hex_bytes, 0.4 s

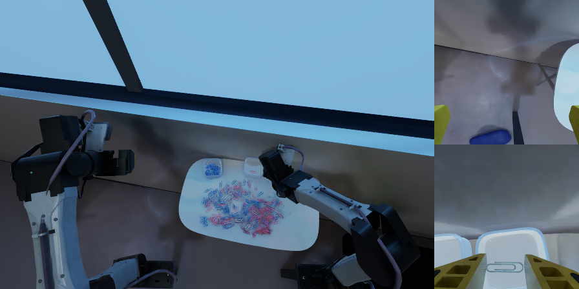R 220 823 338, 16 77 62, 96 3 -29, 30. L -299 581 259, -1 88 48, 100 0 1, 94. Camera 898, -1 89 46, 100 1 0

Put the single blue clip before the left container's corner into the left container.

8047EC7C180E8077F085A800800800800800800000
